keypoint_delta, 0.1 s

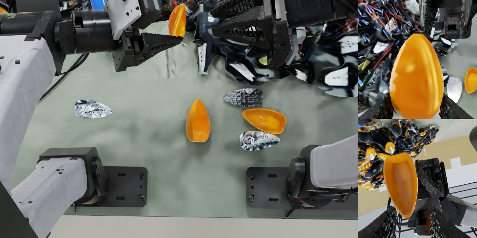R 38 500 255, -95 30 -5, -2 -23 -97, 31. L -33 534 263, 90 37 22, 23 0 -97, 41. Camera 704, -4 97 22, 100 4 0

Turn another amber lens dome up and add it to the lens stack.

R518494491538574479558583454 L515500481483525467479565449
